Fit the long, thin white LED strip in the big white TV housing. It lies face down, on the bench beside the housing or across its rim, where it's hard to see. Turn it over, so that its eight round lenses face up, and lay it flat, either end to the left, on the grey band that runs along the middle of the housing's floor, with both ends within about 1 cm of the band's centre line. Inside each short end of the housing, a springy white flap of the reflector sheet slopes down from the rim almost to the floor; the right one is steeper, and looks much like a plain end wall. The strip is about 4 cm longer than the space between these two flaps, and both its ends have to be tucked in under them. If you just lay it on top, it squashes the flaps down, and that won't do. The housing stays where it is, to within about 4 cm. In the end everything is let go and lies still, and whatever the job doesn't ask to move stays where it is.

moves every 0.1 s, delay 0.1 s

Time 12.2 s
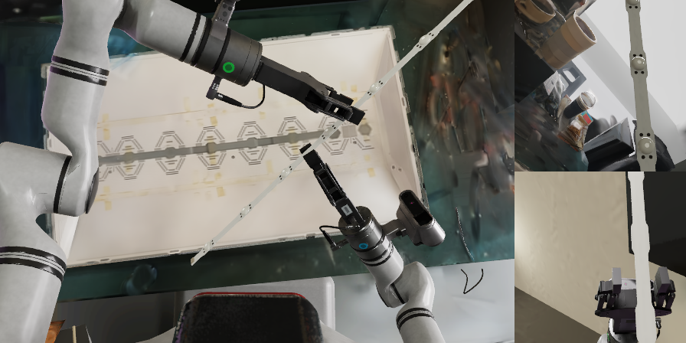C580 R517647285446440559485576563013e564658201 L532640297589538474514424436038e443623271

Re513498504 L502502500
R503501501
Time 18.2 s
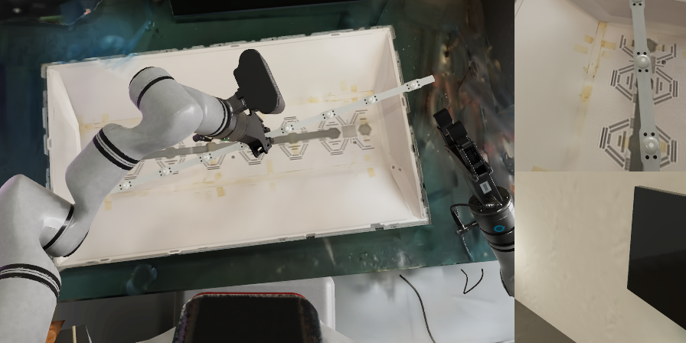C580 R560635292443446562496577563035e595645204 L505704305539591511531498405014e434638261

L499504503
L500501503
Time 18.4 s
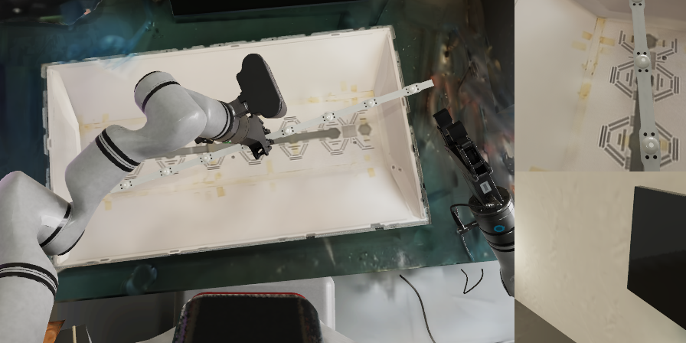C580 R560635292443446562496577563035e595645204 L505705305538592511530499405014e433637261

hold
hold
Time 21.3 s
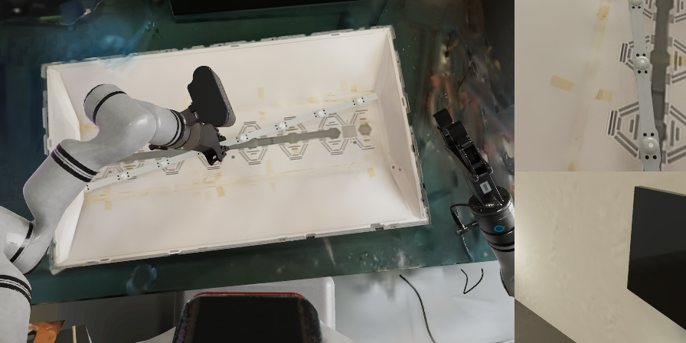C580 R560635292443446562496577563035e595645204 L483715304532594510530500405014e421639255

L505504501499501504490
L508501501
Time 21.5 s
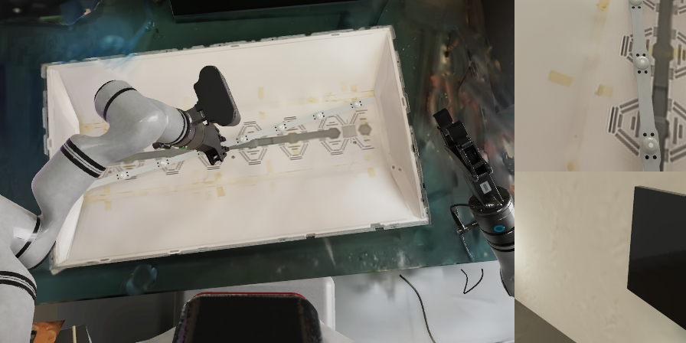C580 R560635292443446562496577563035e595645204 L483717304529595509530500405014e424639257

L508500501
L507501501
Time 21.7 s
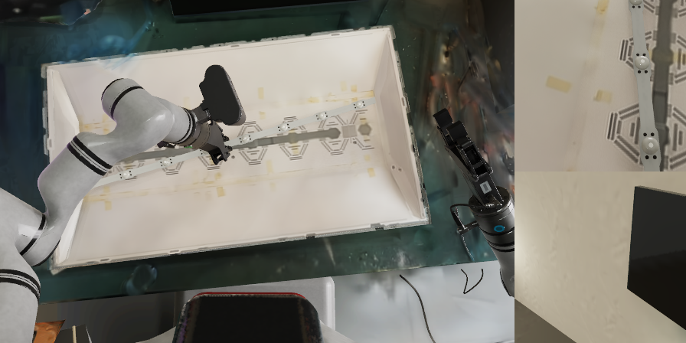C580 R560635292443446562496577563035e595645204 L485717304528596509530500405014e425638258

L507501501
L506500501
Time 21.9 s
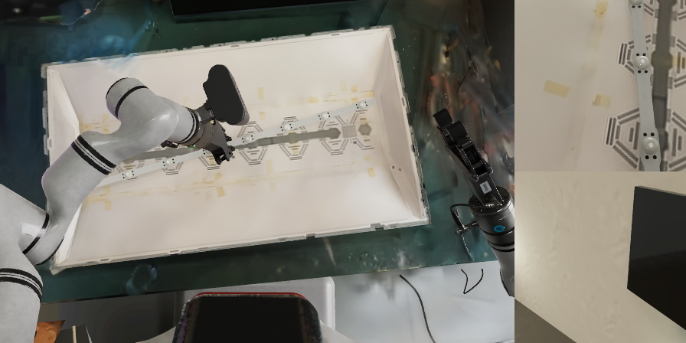C580 R560635292443446562496577563035e595645204 L486717304528596509530500405014e426638258

L505500501501504499490
L504500501501508498490
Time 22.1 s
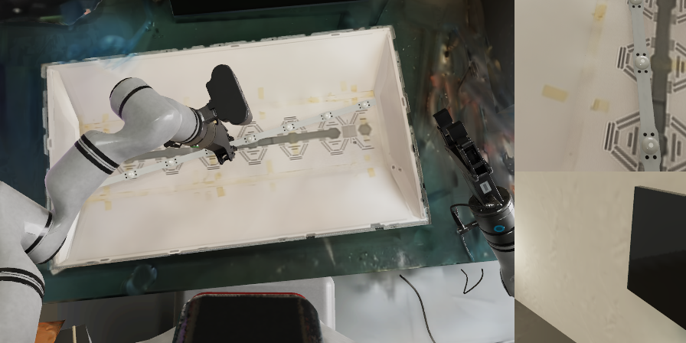C580 R560635292443446562496577563035e595645204 L487717304528595508528500404014e427638258

L503500501501509498490
L501500502501509499490
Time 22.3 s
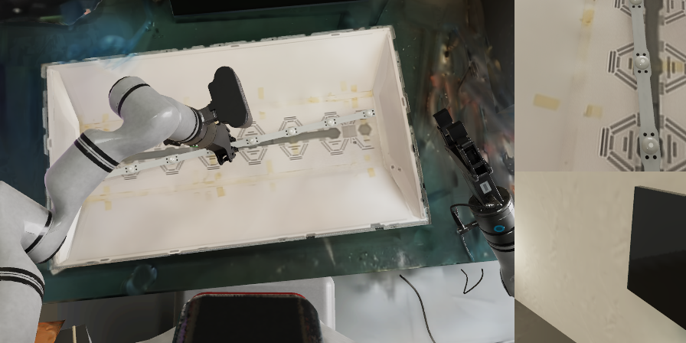C580 R560635292443446562496577563035e595645204 L488717304530595507522500402014e427638259

L501500501500507500490
L501499502500505500490
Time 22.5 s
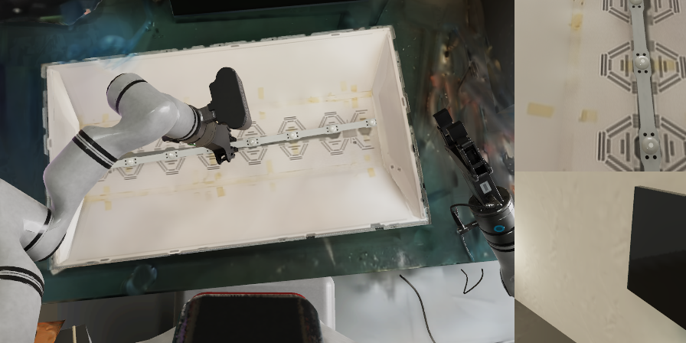C580 R560635292443446562496577563035e595645204 L488717304531595505515501401014e427637259

L501500501500503500490
L500502501
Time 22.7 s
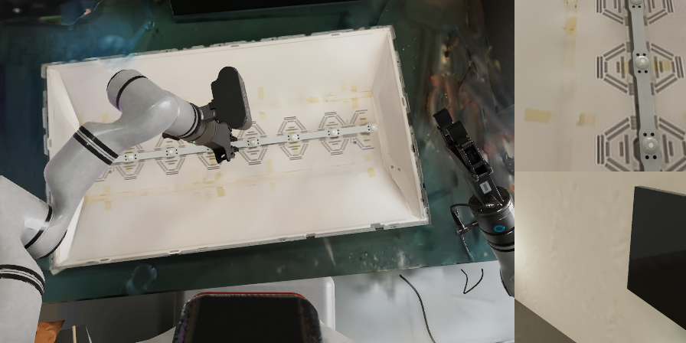C580 R560635292443446562496577563035e595645204 L488717304531595504512500401014e428637260

hold
hold
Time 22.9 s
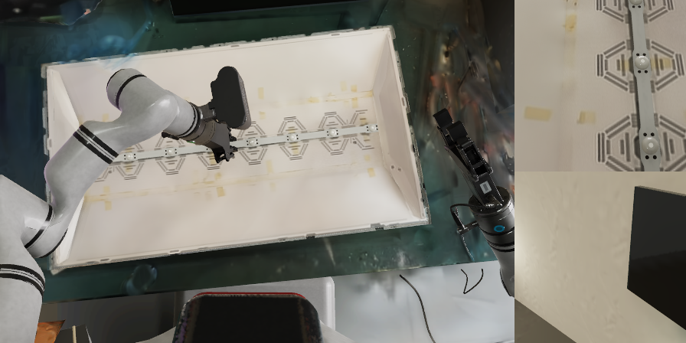C580 R560635292443446562496577563035e595645204 L488717304531595504512500401014e428636260

hold
hold
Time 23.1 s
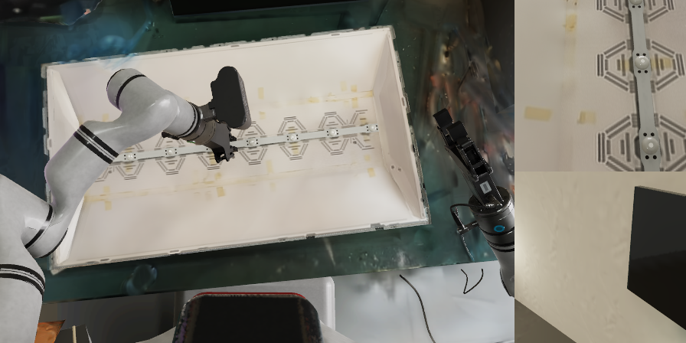C580 R560635292443446562496577563035e595645204 L488717304531595504512500401014e428636260

hold
hold
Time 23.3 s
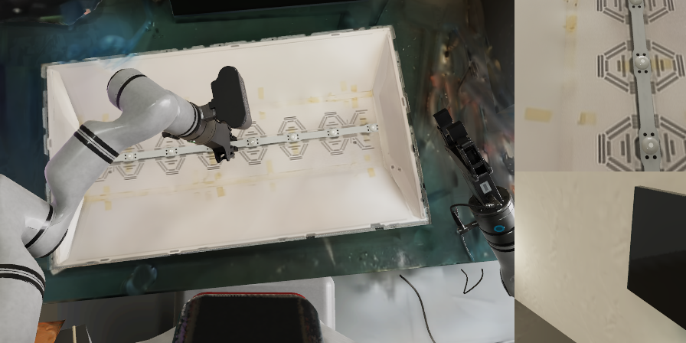C580 R560635292443446562496577563035e595645204 L488717304531595504512500401014e428636260

hold
L500499500500500500518
L500499500500500500517
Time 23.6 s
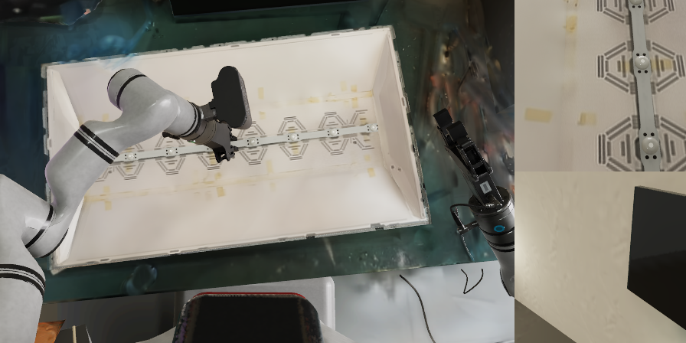C580 R560635292443446562496577563035e595645204 L488717304531595504512500401015e428636260

L500498500500500500515
L500498498499500500505
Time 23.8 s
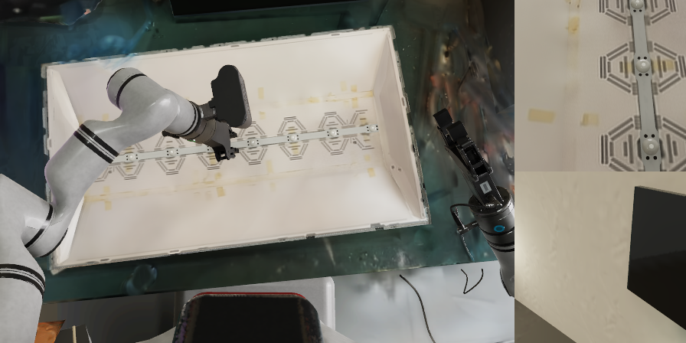C580 R560635292443446562496577563035e595645204 L488717305531595505512501401027e428636260

L497491498
L494485500
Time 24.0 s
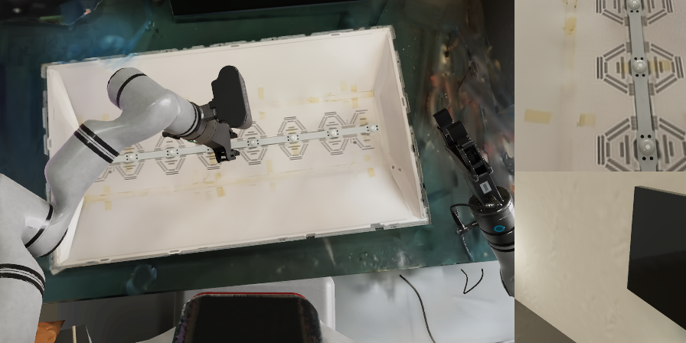C580 R560635292443446562496577563035e595645204 L488716304531595504512500401030e428636260

L490472501
L486462500
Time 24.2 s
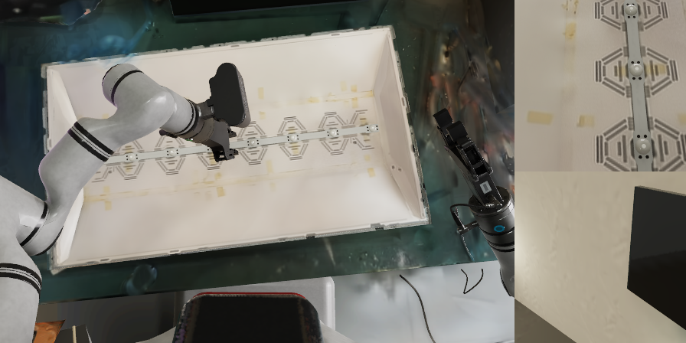C580 R560635292443446562496577563035e595645204 L487712303531595503512500401030e426635261

L485458501
L485458500
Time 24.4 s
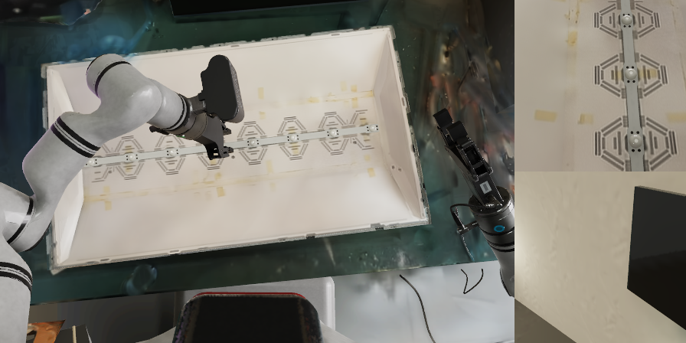C580 R560635292443446562496577563035e595645204 L485704303532595503512499401030e423632262

L490475501
L495492502
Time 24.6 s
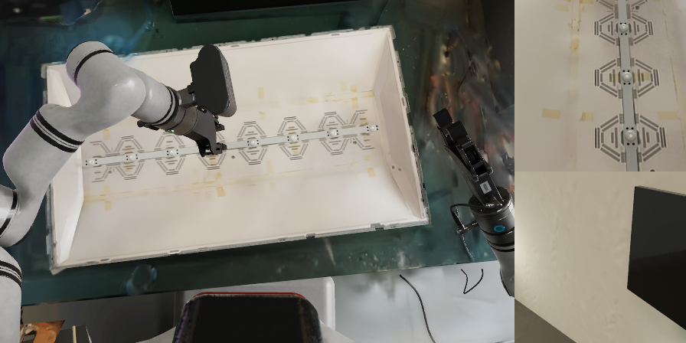C580 R560635292443446562496577563035e595645204 L483697303532595504512500401030e421629263

L498500500
hold
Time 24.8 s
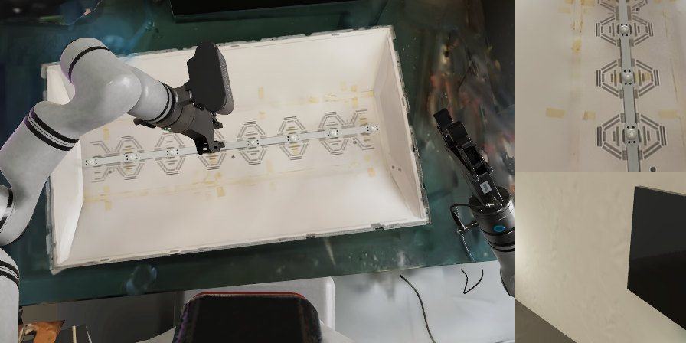C580 R560635292443446562496577563035e595645204 L482696303532595504512500401030e420629263

hold
hold
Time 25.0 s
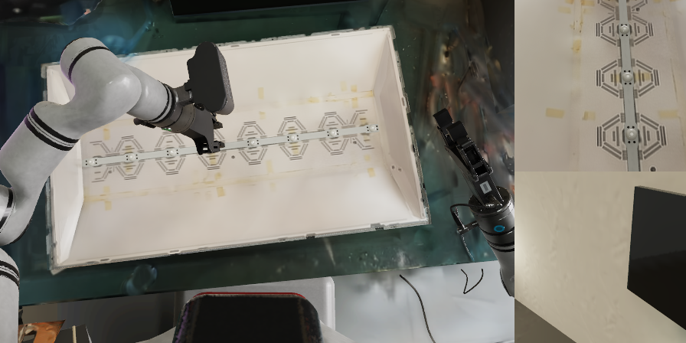C580 R560635292443446562496577563035e595645204 L482696303531595504512500401030e420629263

hold
hold
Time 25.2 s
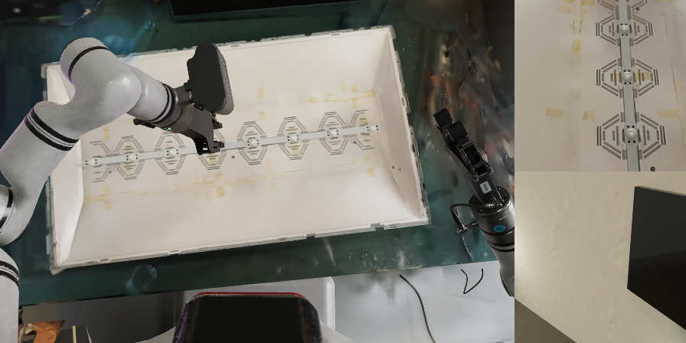C580 R560635292443446562496577563035e595645204 L482696303531595504512500401030e420629263

hold
hold
